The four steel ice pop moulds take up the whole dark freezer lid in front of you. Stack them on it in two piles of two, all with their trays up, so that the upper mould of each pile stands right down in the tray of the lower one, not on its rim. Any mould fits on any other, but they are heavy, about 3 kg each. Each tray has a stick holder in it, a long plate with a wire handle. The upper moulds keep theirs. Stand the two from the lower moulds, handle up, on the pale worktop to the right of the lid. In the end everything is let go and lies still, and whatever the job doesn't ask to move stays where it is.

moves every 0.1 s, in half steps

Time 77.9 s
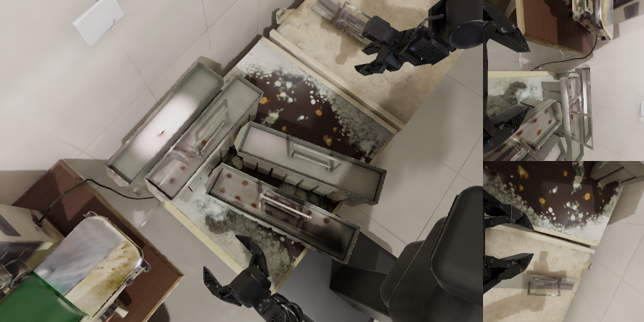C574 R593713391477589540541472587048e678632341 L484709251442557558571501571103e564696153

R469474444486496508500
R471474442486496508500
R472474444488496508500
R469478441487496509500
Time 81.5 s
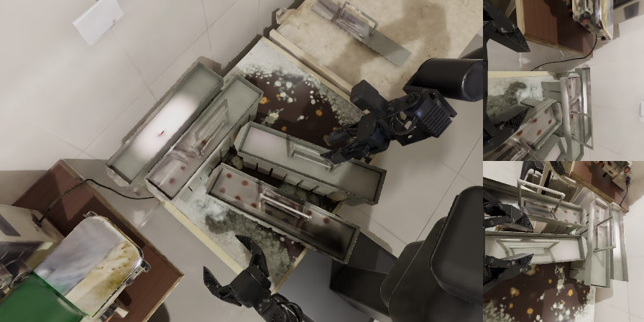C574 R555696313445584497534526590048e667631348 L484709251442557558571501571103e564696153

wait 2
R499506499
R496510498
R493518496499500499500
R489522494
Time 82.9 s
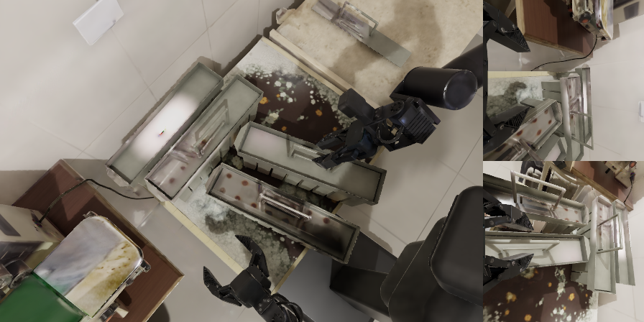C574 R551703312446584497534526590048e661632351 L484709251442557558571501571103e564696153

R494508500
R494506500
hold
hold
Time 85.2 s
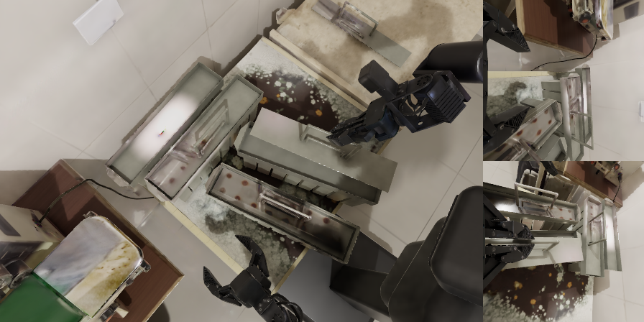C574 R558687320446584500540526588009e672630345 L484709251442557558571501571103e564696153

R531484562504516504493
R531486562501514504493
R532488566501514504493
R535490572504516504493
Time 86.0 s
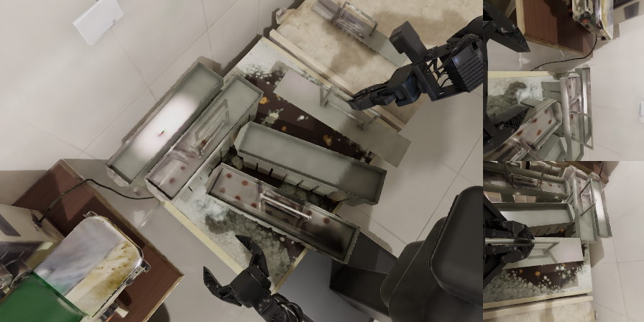C574 R573687345446583510554525581009e688635332 L484709251442557558571501571103e564696153

R532500572504512504493
R529500569501512504493
R527504570500512503493
R526508572500510503493
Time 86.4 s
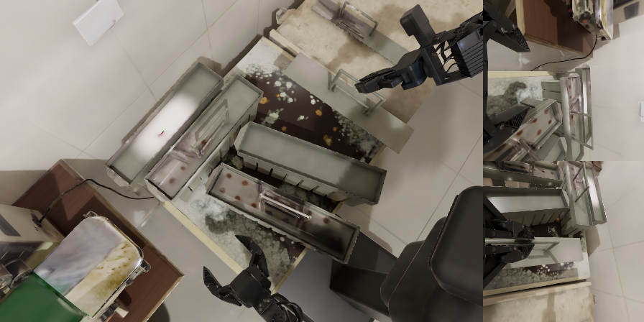C574 R580690358446583514559525577009e691636328 L484709251442557558571501571103e564696153

R525510570503508503493
R523512569503508503493
R522514567500508503493
R522516567500506503493
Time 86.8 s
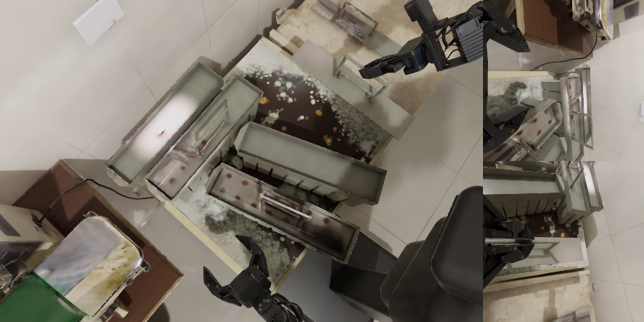C574 R586694371447583517562525575009e691636328 L484709251442557558571501571103e564696153

R518518568e491510511
R513520567500504503493e488510514
R511520567
R509522565
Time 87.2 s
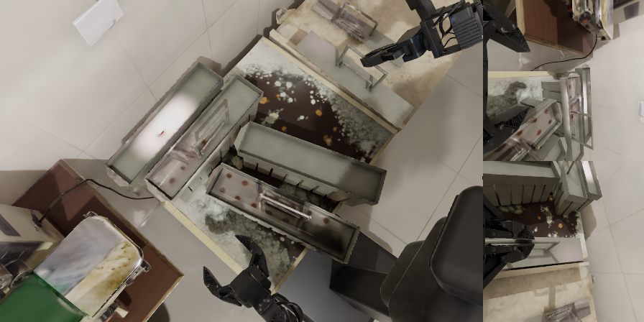C574 R590701384447583517563525574009e689637330 L484709251442557558571501571103e564696153

R509526565
R506526565500502500493
R505528564
R505532564
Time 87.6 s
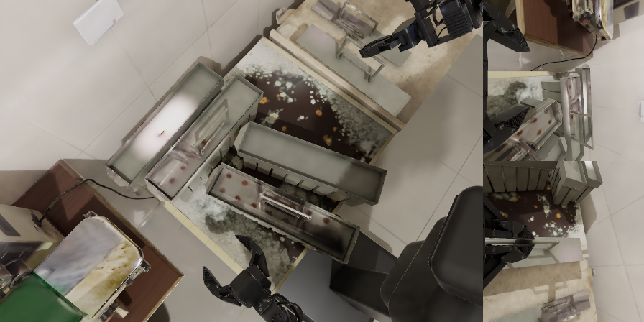C574 R592708396448583517563525573009e685636335 L484709251442557558571501571103e564696153

R504532562500500503493
R505532564
R505532564500500500493
R505534564
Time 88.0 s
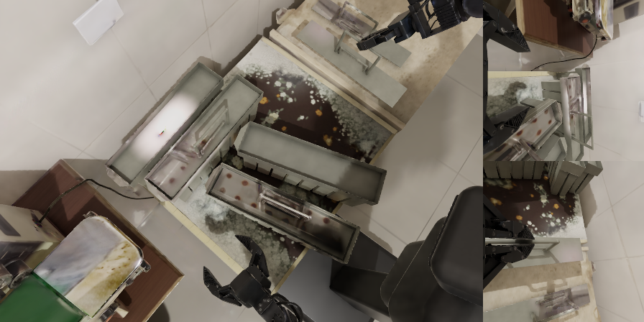C574 R595717408448584516563526573009e678634341 L484709251442557558571501571103e564696153

R505534564500498500493
R505534564
R506534565
R507540560
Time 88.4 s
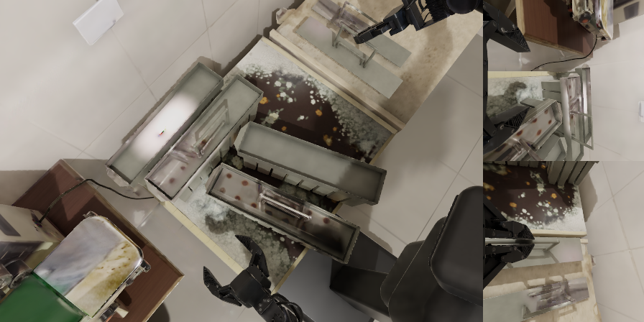C574 R596725420448584515562526574009e669633347 L484709251442557558571501571103e564696153

R505544553500500500493
R503540541
R501520524
R498518516
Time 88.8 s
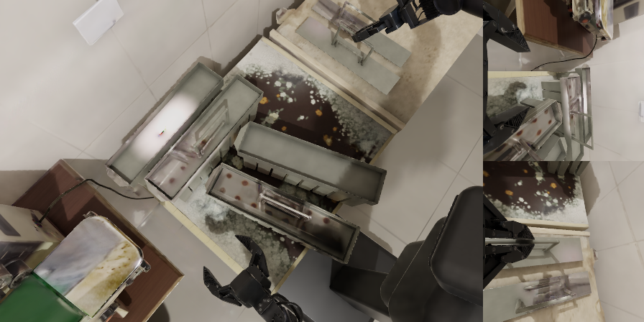C574 R598732426449585514562526574009e660634351 L484709251442557558571501571103e564696153

R495520513
R494522511
R495518510
R495512510
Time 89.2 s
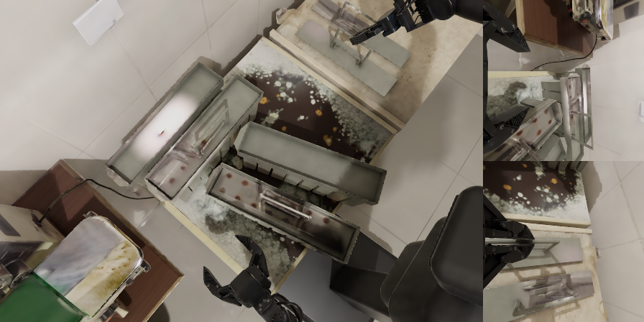C574 R598738427449585514562526574009e656636353 L484709251442557558571501571103e564696153

R494506508
R493500507
R493498507
R491500508
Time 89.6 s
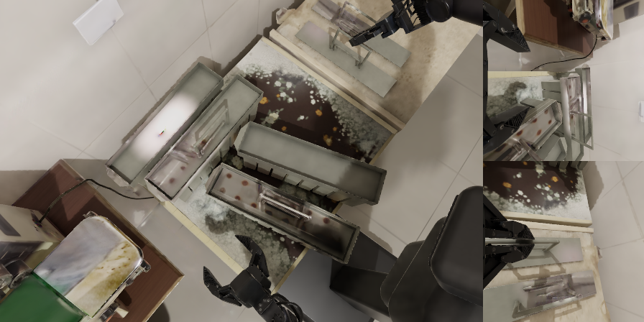C574 R598740428449585514562526574009e655637353 L484709251442557558571501571103e564696153

R493502507
R494504505
R494502505
R496500501
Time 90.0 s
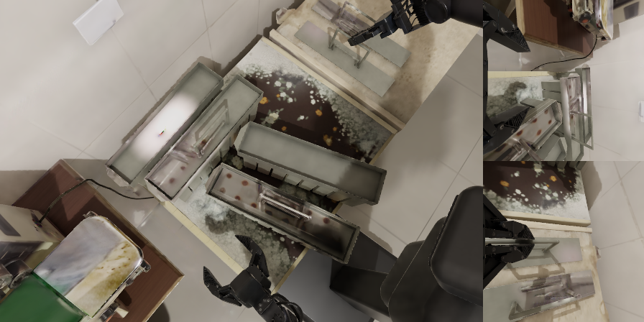C574 R598740429448584515562526574009e654638353 L484709251442557558571501571103e564696153

hold
hold
hold
R497500500500498500517 L500500500500500500460
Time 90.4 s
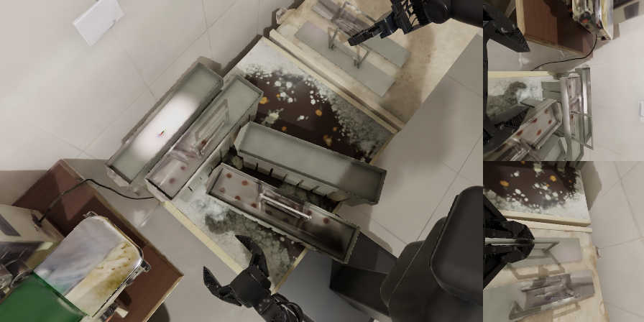C574 R597740429448584515562526574009e654638353 L484709251442557558571501571101e564696153

R497500500500498500517 L500500500500500500460
R499500501500500500514 L500500500500500500460
R503500503500500500506 L500500500500500500461
L500500500500500500477
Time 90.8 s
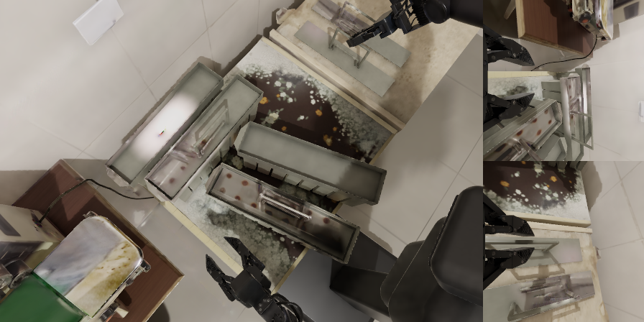C574 R597740429447584514562526574024e654638353 L484709251442557558571501571053e564696153

L500500500500500500486
L500500500500500500495
hold
hold
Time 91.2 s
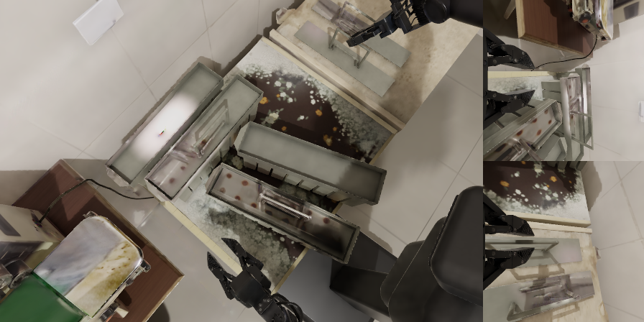C574 R597740429447584514562526574024e654638353 L484709251442557558571501571044e564696153

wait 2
R504494499
R509486497
R516468496
R523454495 Le485488481
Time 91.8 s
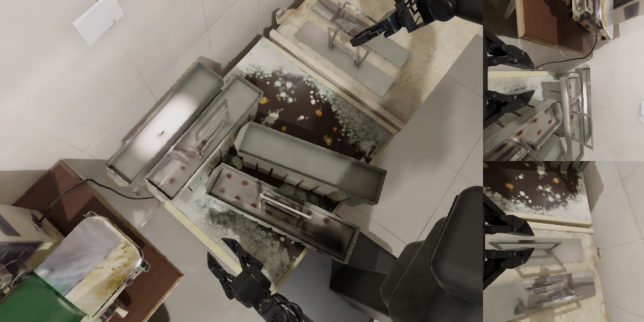C574 R600737427448585513561526575024e657636352 L484709252442557558571500571044e564696153

R517444495 Le482486475
R510440493504500502500 L500504497
R490448490507498502500
R476454487508498503500
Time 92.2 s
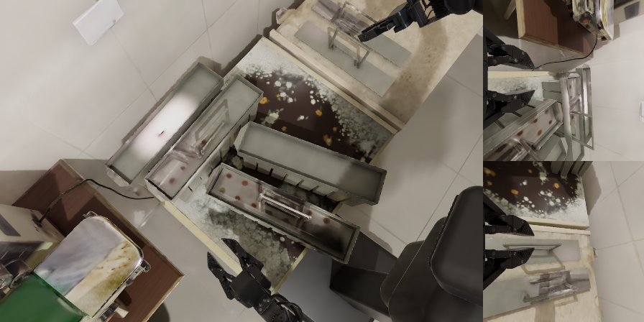C574 R602728425449585516561523575024e666633349 L484710251442557558571501571044e562694151

R457466477510496502500 L497498503e483490485
R444474473513494499500 L494498505e479490484
R433480467513492499500 L487504507499498501500
R432482468513492499500 L483498514
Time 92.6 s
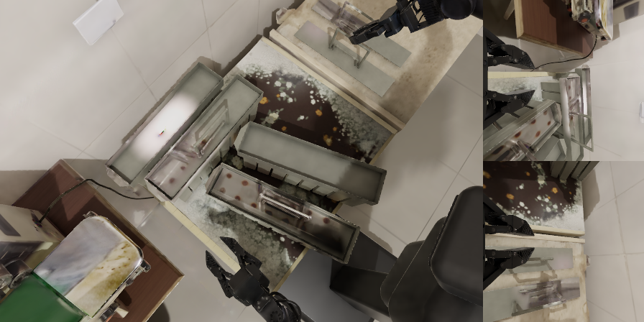C574 R592724420450584521559515579024e670633347 L483710252441557557570501571044e559694150

R433482467513492499500 L475496520501498504500
R433482467513492499500 L468494524500496506500
R433482467513494499500 L465494527500496506500
R433482467514494498500 L461490531503496506500e455508525
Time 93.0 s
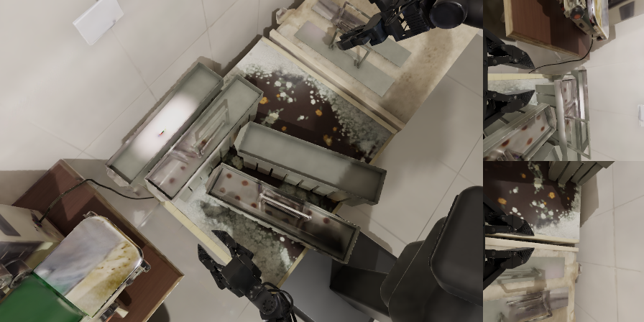C574 R580722414451583527556506583024e669633347 L477709257438555556568504573044e553697155

R430482467513492499500 L461492531501496504500e455506525
R430484467510492499500 L462494530500496506500
R433484467510494499500 L461492531501496504500
R435484465511496500500 L461492531501496504500
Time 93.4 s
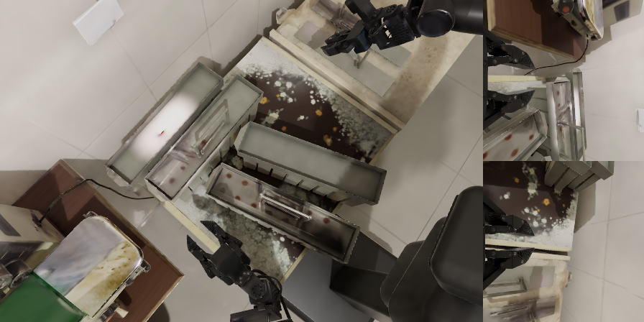C574 R566719408451581532553498585024e665632349 L469709263435553554566506575044e546698161

R435486465511496500500 L459492530501496504500
R436488464508496500500 L461494531500496503500
R433488464507498502500 L461494531500494503500
R435488465507500502500 L461492531
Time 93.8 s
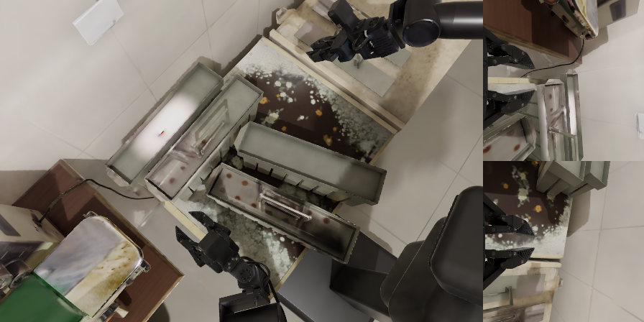C574 R554716401450578537552492585024e658631352 L462709268432552552564508576044e540700169

R435488463507500502500 L462494533501496501500
R436488464506500503500 L461494531
R436488464504500504500 L462494533501496499500
R436488464504502504500 L459496530
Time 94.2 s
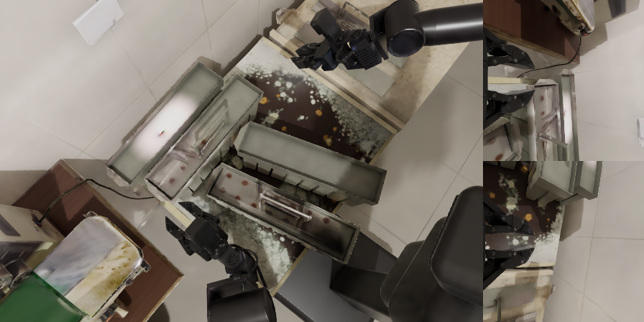C574 R541714395449575541554490584024e650630355 L455709275431553550563507578044e534700177

R435490463504502504500 L461494531500496497500
R435490463504502507500 L464496531500496497500
R436490464503504509500 L464494534502496496500
R438490463501504507500 L462498533502496496500
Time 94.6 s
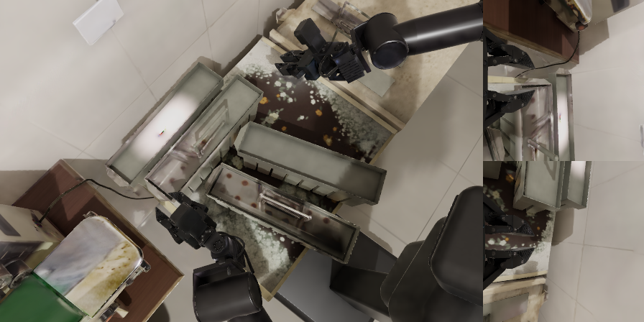C574 R528712388447572545557491582024e641631356 L448709281432555548561506579044e529699185

R438490463500506508500 L461496531500496494500
R437490465500508508500 L462498533500496492500
R444492467498508507500 L466496531502496493500e461478531
R450492470498506507500 L474496525502498493500e465478519
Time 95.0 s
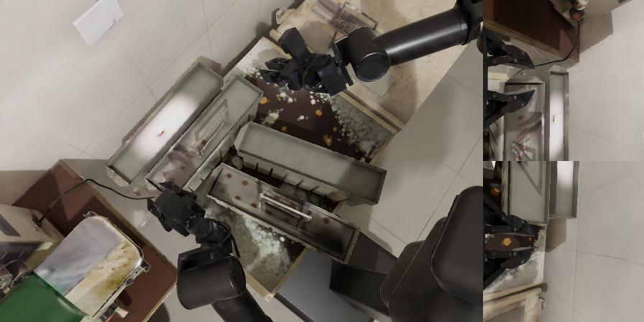C574 R516710382445569548562494579024e631632357 L442710287434559547560503580044e523696193

R460494478498504507500 L476498512
R479498487 L483496505
R485498492498504504500 L490498507500498497500
R482496492498504504500 L490500504
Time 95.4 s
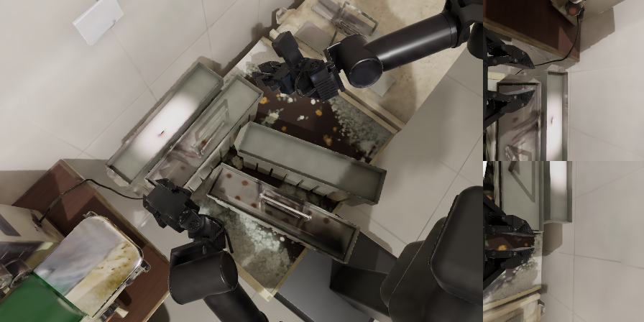C574 R511709379444567548563497577024e627633357 L439710289435560547560502580044e520694195

R479496487498502504500 L490498507502498496500e483488499
R483496491 L490498504e482488495
R488498493500504503500 L487498498
R489496494 L492498500
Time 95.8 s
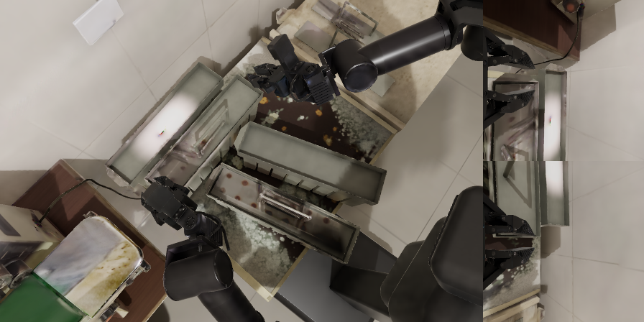C574 R508709377444566549565499576024e624634356 L438710290436561547560501580044e518693196

R489498494 L494500500500498497500
R489496497500502503500 L492500500
R490496495 L492498500
R493498496 L494498500
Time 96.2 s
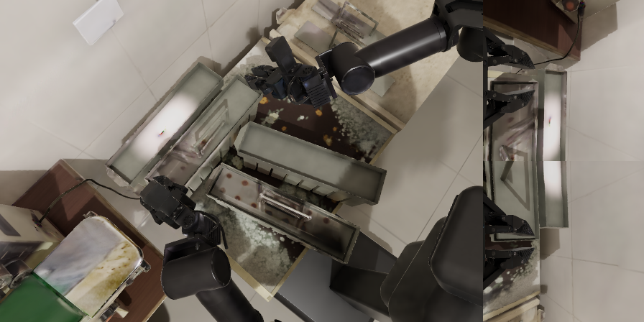C574 R506709376443566550566499576024e623635356 L438710291437562547560500580044e517692197

R496496498 L496498498
L496500498e492494491
L496500498e492494491
L495500494
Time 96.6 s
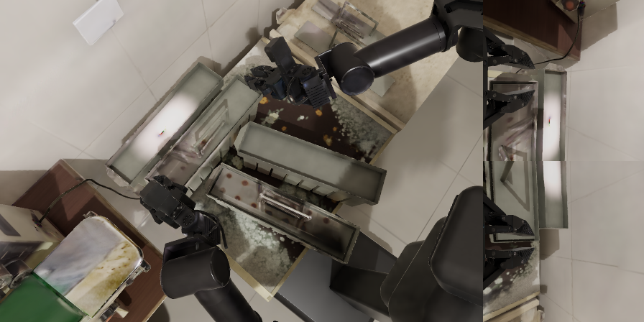C574 R506709376443565550565499576024e622635356 L438710291437562547559500580044e517692196

L497498497
hold
hold
hold
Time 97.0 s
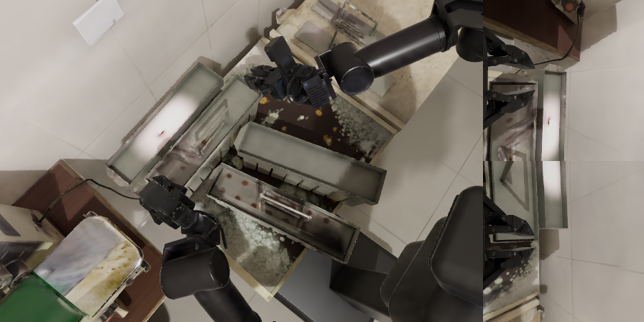C574 R506708376443565550566500575024e622635356 L437710291437562546559500581044e516691195

hold
hold
Le482486481
Le466472461
L495502494e458462455
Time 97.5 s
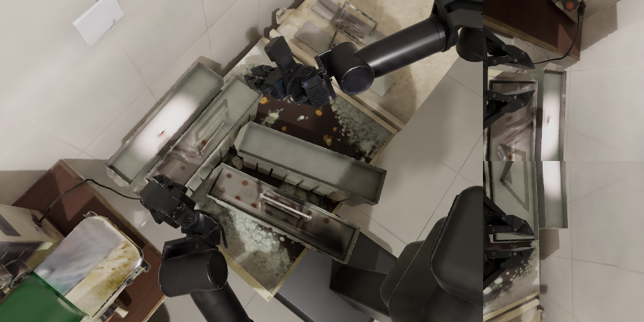C574 R506708376443565550566500575024e623635356 L438710291437562547559499581044e513688192

L496502496e456456453
L497504494e452448452
L497506491e451440450
L496508487e449432452
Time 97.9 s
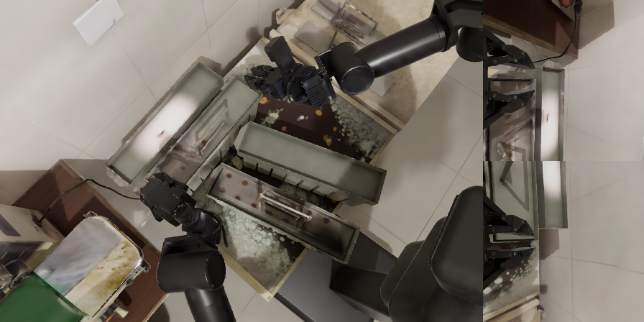C574 R506708376443565550566500575024e623635356 L438709293437561548561500580044e505681185

L493510484e449426455
L492512480497494497500e452422457
L491512478497494497500e454416463
L491512478499494496500e456412467
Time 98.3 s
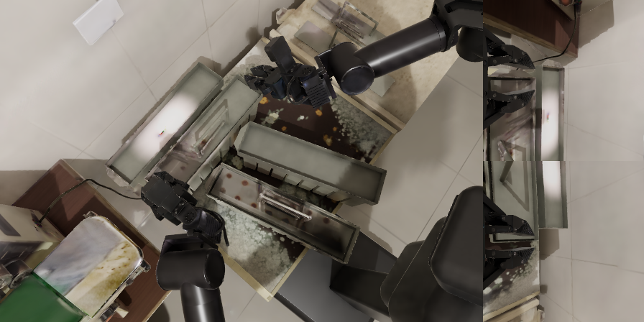C574 R506708376443565550566500575024e623635356 L439709293437561548561500579044e498670181

L489512477499494496500e458408473
L488512478499494499500e458400479
L488510478e462402483
L487512474500494497500
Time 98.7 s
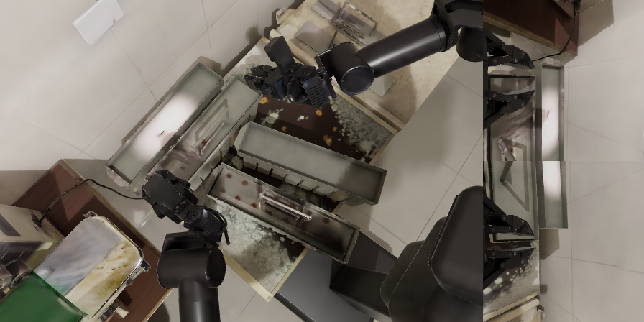C574 R506708376443565550566500575024e623635356 L439708295437561549562501578044e494661179

L484512468499492496500
L484516468499490496500e482444487
L488518473499492496500e483446488
L483514467499492496500
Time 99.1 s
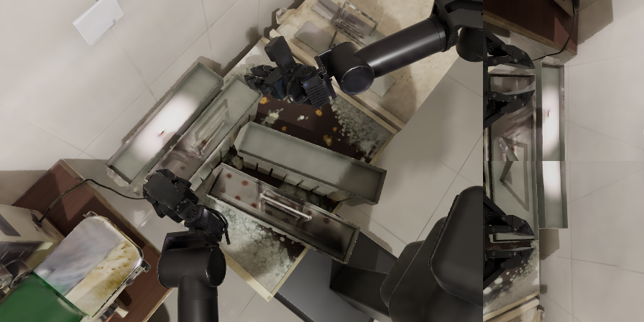C574 R506708376443565550566500575024e623635356 L440708295438561549563501578044e492657179

L480514464499490496500
L480518464500488494500
L487516474500492497500
L492510483
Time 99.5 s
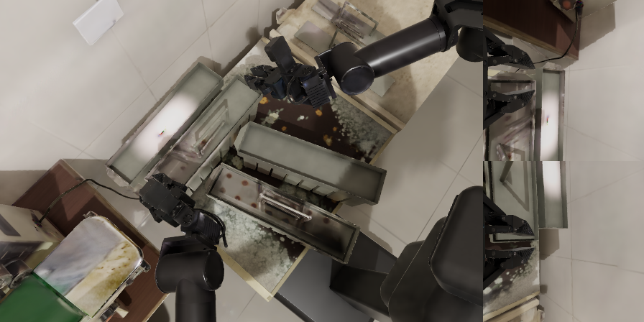C574 R506708376443565550566500575024e623635356 L437709292437561547559500580044e492655178

L499510490
L502506496
L500504497
hold
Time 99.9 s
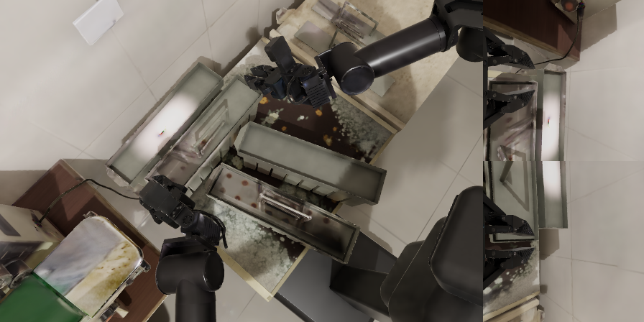C574 R506708376443565550566500575024e622635356 L437710291436562546559500581044e492654177

hold
R499506499499502501500 L500506497
R499512499 L500510497
R499526499 L500522497
